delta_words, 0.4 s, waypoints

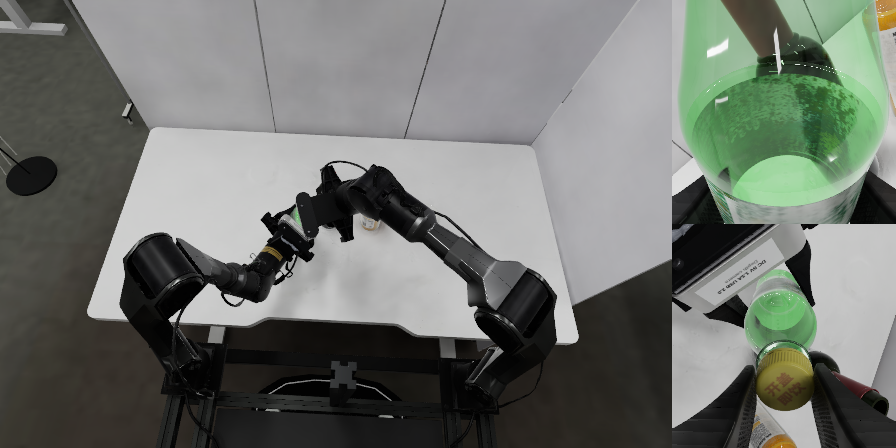R -15 684 391, -36 87 34, -28 -45 85, 30. L -67 807 435, 42 29 86, 71 49 -51, 60. Camera 940, 1 89 46, 100 -2 0

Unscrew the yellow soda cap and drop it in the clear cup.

R right 5 up 15 near 7 tipaway 8 ccw 19 tipright 7 close 14 L up 2 away 1 tipaway 1 close 15
